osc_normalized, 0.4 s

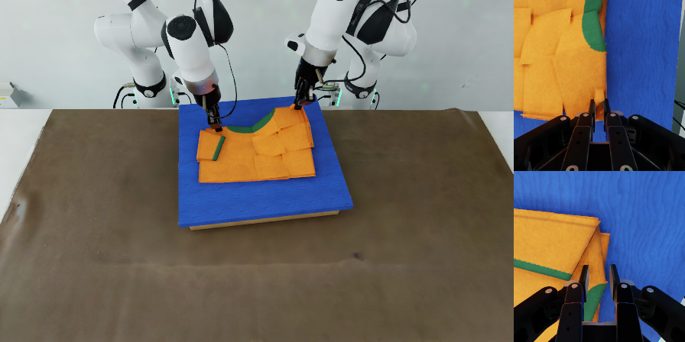R 321 -129 113, -2 16 -99, -99 -11 0, 27. L 308 114 187, 1 -16 -99, -99 -11 1, 12. Camera 1036 -40 884, -57 3 -82, 2 100 2

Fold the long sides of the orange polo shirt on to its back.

[-0.008, 0.006, 0.005, 0.000, 0.012, 0.004, 0.44, -0.003, -0.002, 0.001, -0.003, 0.004, 0.001, 1.00]
